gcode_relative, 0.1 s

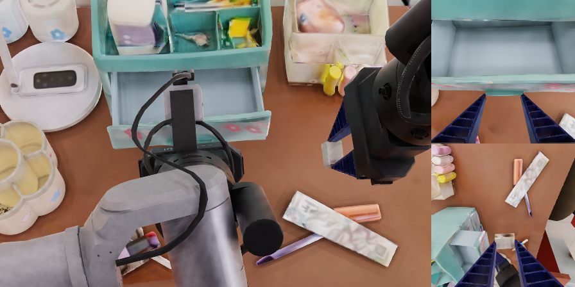R 422 -140 222, 17 17 -97, -98 1 -17, 30. L 486 32 140, 70 -1 -71, -1 -100 0, 56. Camera 143 38 859, 43 -5 -90, -11 -99 0

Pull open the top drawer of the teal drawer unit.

T1 G91 G1 X0.0 Y0.0 Z0.0 A0.0 B0.0 C0.0 S0.0
T2 G91 G1 X-4.4 Y0.3 Z0.0 A0.1 B0.5 C0.0 S39.6
